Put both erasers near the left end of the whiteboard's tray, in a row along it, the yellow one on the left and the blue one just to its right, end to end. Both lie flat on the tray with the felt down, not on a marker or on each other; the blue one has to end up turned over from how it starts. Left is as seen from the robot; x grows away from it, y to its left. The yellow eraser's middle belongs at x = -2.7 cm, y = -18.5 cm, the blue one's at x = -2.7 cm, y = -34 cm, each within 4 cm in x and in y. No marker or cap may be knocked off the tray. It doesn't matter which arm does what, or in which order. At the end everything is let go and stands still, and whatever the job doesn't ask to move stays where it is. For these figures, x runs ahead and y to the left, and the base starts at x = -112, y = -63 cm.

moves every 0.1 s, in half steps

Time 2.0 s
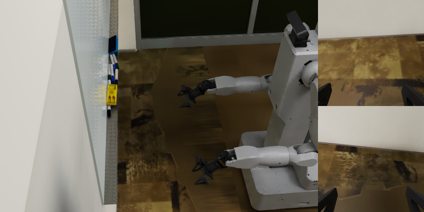C546 R529964708421561500490486599089e680934712 L545969566424564488495512599089e694934583 E500527

B518509500
B518509500
B518509500
B518509500
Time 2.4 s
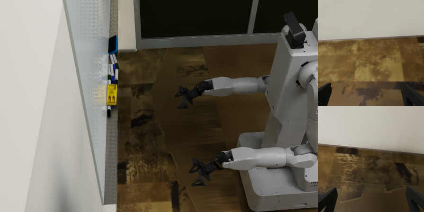C546 R524964706421561500490486599089e676934709 L540969563424564488495512599089e690934581 E500527

B518509500
B518509500
B518509500
B518509500
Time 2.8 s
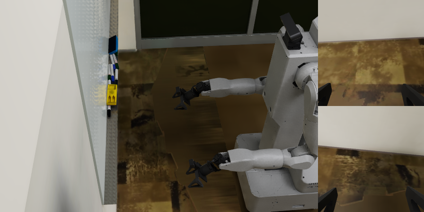C546 R520964703421561500490486599089e672934707 L536969561424564488495512599089e685934579 E500527

B518509500
B518509500
B518509500
B518509500
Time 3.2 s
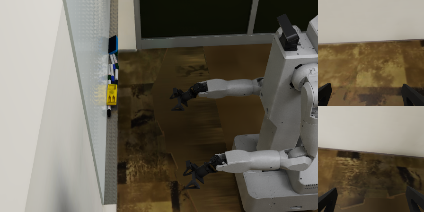C546 R516964701421561500490486599089e668934705 L532969559424564488495512599089e681934576 E500527

B517509500
B517510500
B518510500
B518510500
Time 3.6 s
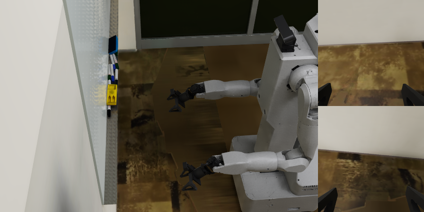C546 R511964699421561500490486599089e663934702 L527969556424564488495512599089e677934574 E500527

B518509500
B518509500
B518509500
B518509500
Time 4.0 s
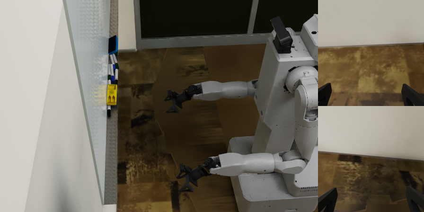C546 R507964696421561500490486599089e659934700 L523969554424564488495512599089e673934572 E500527

B518509500
B518509500
B518509500
B518509500
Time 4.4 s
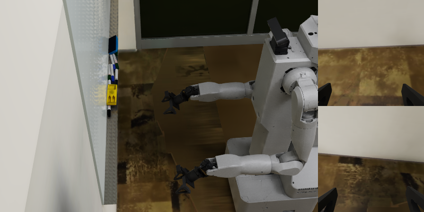C546 R503964694421561500490486599089e655934698 L519969552424564488495512599089e668934569 E500527

B518509500
B518509500
B518509500
B518509500
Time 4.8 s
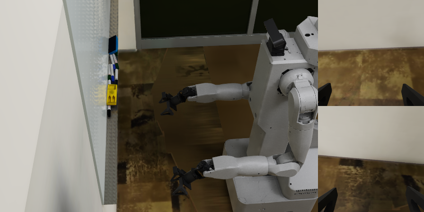C546 R498964692421561500490486599089e650934695 L514969549424564488495512599089e664934567 E500527

B518509500
B518510500
B518510500
B518510500
